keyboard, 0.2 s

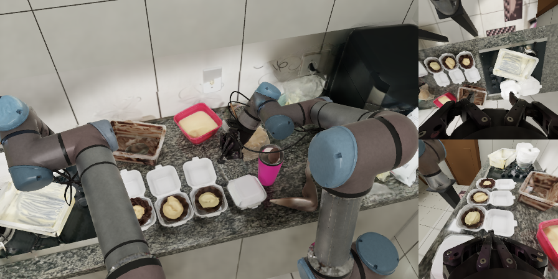R 45 1106 791, -47 83 -28, -43 5 90, 0. L -418 865 634, -2 94 34, -100 0 -6, 88. Camera 1214, 0 78 63, 100 0 0

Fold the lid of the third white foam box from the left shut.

R> f13 w19 x1 L> x1
